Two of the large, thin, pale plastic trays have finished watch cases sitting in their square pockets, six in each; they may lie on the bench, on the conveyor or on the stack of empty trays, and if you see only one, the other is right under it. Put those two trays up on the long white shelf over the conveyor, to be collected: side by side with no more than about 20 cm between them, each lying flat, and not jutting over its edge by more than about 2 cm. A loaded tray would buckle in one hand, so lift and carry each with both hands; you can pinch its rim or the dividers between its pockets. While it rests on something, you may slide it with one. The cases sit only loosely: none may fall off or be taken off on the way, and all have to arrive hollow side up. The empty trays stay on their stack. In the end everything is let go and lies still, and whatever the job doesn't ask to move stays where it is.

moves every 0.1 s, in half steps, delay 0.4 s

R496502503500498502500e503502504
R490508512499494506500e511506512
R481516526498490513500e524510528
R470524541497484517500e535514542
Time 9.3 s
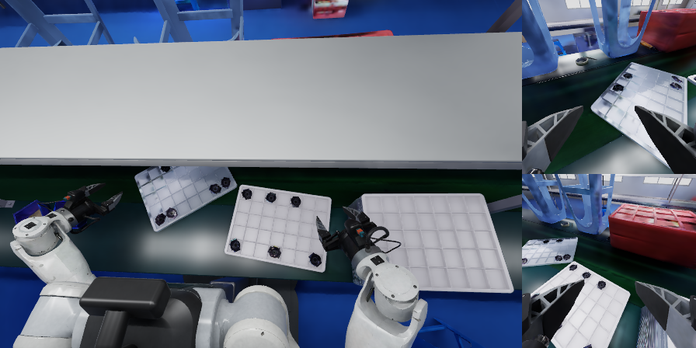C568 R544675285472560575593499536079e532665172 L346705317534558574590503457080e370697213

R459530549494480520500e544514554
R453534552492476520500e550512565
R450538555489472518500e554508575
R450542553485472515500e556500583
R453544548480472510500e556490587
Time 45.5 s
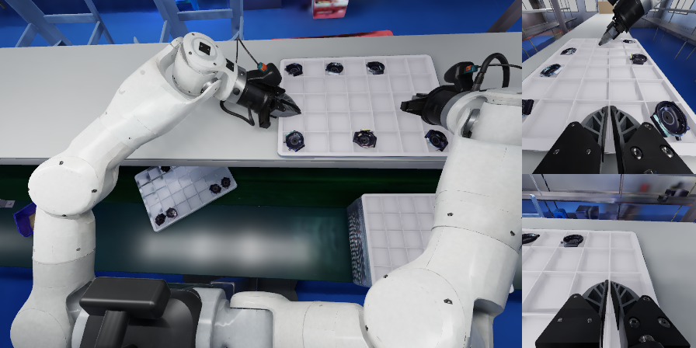C568 R591624346503567574600499497003e546585233 L518623340581558498497500400003e410598286

R500506500 L502506500
R500504498 L502504500
R500506498 L502504498
R500508500 L502506500
R500508500 L502504500
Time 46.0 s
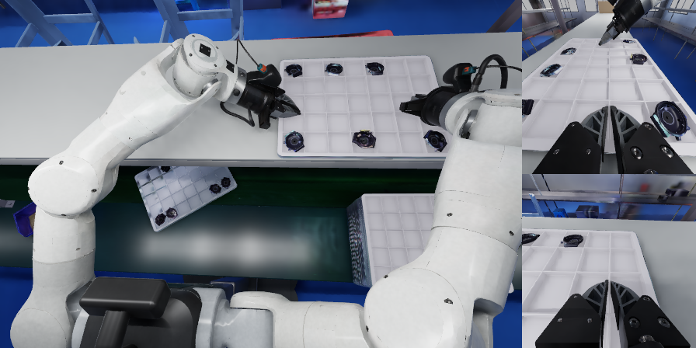C568 R591625346503567574600499497003e546585233 L518624340581558498497500400003e410598286

R500500500 L500500500
hold
hold
hold
R500502500500500500529 L500500500500500500530
R500502500500500500529 L500500500500500500530
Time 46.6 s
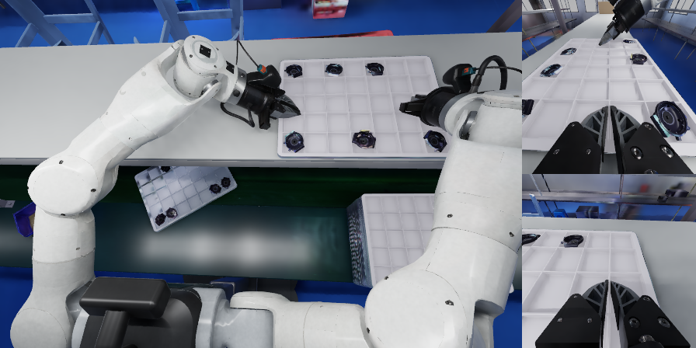C568 R591625346502567574600499497003e546585233 L518625340582558498497500400003e410598287

R502502500500500498520 L500500500500500500520
hold
hold
hold
hold
hold
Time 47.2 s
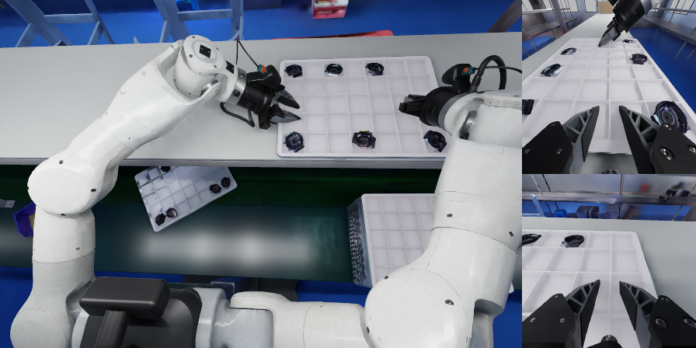C568 R590625346502567574600500498030e546585233 L518625340581558498497501400031e410598287

hold
R502488500 L500488500
R502476500 L500476500
R493460487 L497462486
R489450474 L494452471
R479438445 L486440442
R472432422 L480436420
R468422415 L477436407
R468418415 L479438406
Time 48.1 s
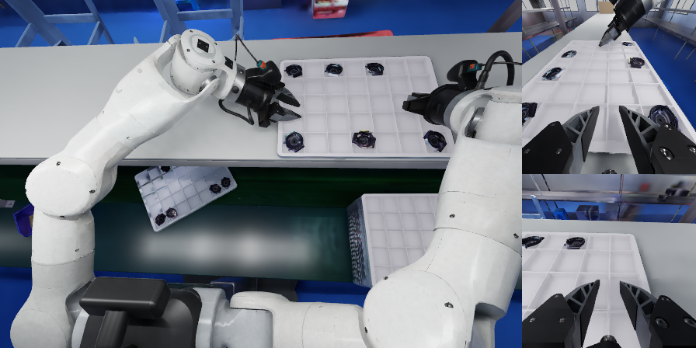C568 R591622345502567574600499497030e545584233 L518622339581558498498500400031e410597286

R468422413e448466427 L479438406
R470424410e439466433 L479436406
R477438429 L483450428
R484452450 L488464449
R491476475 L493482475e489478478
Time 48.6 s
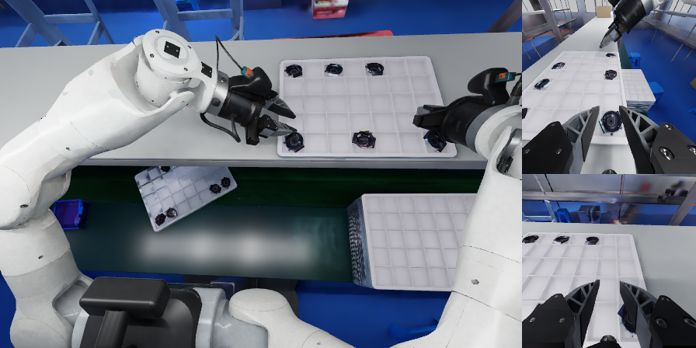C568 R584608324502568573600500498030e540578215 L513606319581558498498500400031e395585280

R496488491e485492497 L498490490e496484482
R498496498e488492502
R498496498
L501496496
L501496496
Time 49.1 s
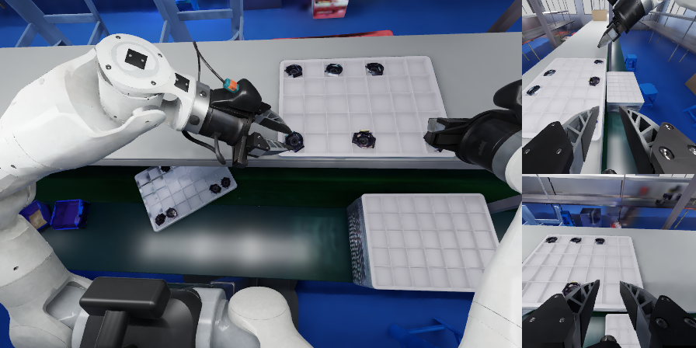C568 R580597311502567574600499498030e531574205 L510597305582558498498500400031e389579274

hold
hold
hold
hold
L496498501e494500501
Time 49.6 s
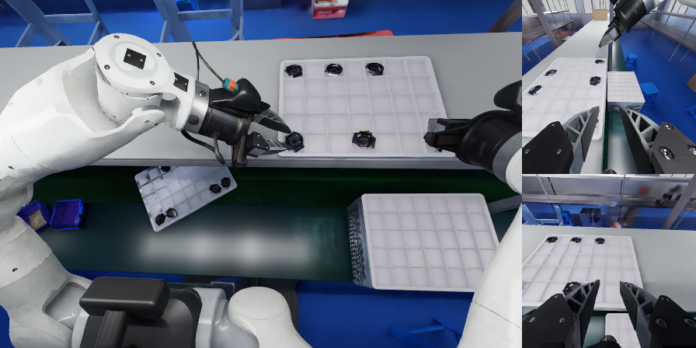C568 R579597311503567574600499498030e530573205 L510597305581558498498500400031e388578273

L486494509501500496500e484502501
L471486520504500491500e468506502
L455482531506500489500e453510501
L442480534507502486500e443514501
L426482539509502486500e431520500
L414484540511502483500e420526496
L402486538511502482500e410532490
L391494534513502481500e405540483
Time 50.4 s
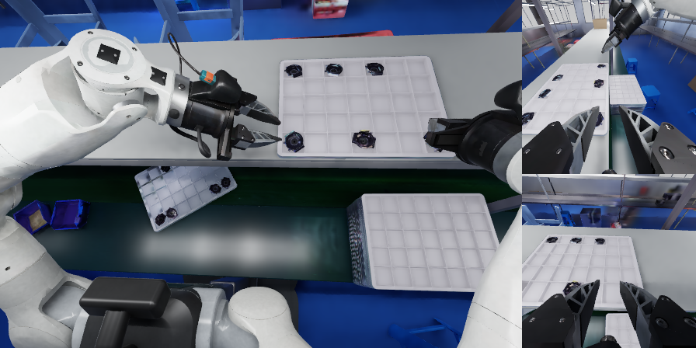C568 R579597311502567574600499498030e530573205 L505594308585553499497504400031e383579273

L381502528516504480500e401550475
L375514517517506482500e400558467
L373526507517506484500e402566459
L372536493520506486500e406572450
L374548481520506488500e412580438
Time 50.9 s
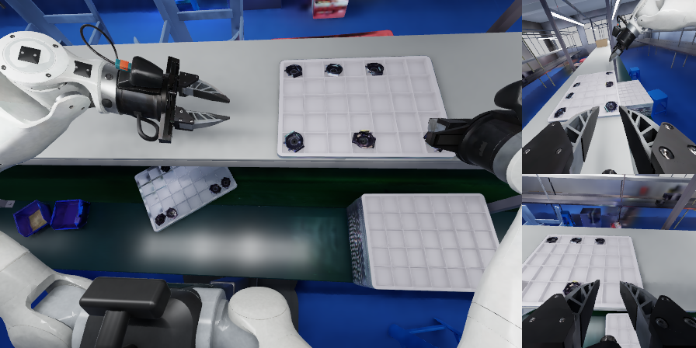C568 R579597311502567574600499498030e530573205 L479588318593537502495519402031e359587269

L378558470522508489500e421584430
L385568458522508489500e431588422
L396576448523508491500e442590416
L406584439522508496500e456588413
L419586435522508498500e469586408
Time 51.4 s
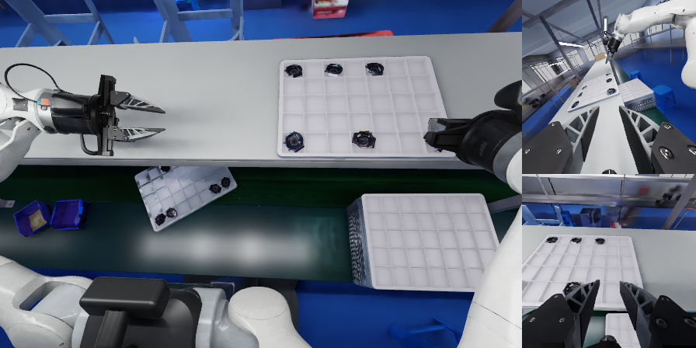C568 R579597311502567574600499498030e530573205 L446596316597524501491540409031e336605256

L431586432522508500500e481584408
L443586430523506502500e492578408
L454584432523504502500e502574408
L466576433521506502500e512570416
L475570438519504504500e517560423
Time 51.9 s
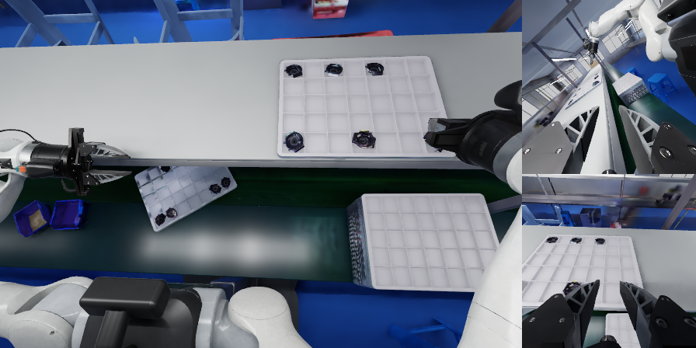C568 R579597311502567574600499498030e530573205 L421616300598520497486560421031e324627235

L483562444519502504500e522552428
L489556453515502505500e524542438
L492548461513502503500e523534451
L494538469511502502500e520526459
L498528478507500503500e514518471
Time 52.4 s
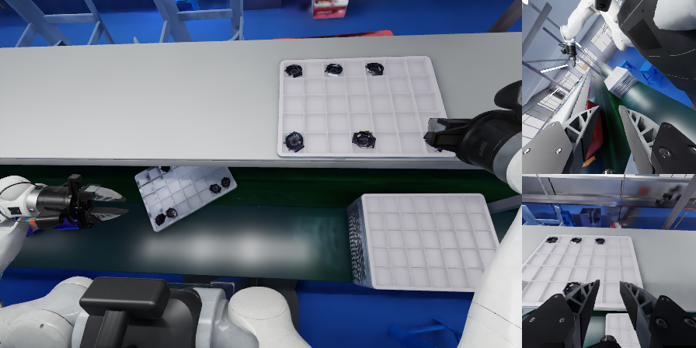C568 R579597311502567574600499498030e530573205 L411635285597523497480574435031e324644215

L500518488e509510484
L499508496e503504495
hold
hold
hold
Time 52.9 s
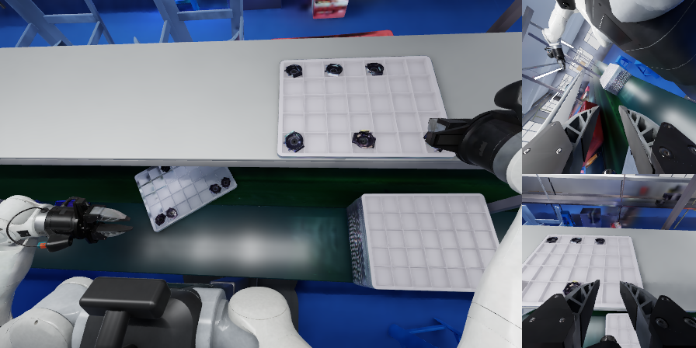C568 R579597311502567574600499498030e530573205 L409646275596528498476580445031e329652202

hold
L503500504495500497500e497496505
L507496517488500490500e489484517
L515496536473498479500e479470535
L518508558458496472500e474458552
L518532580445490472500e472448571
L516566601436482476500e474442585
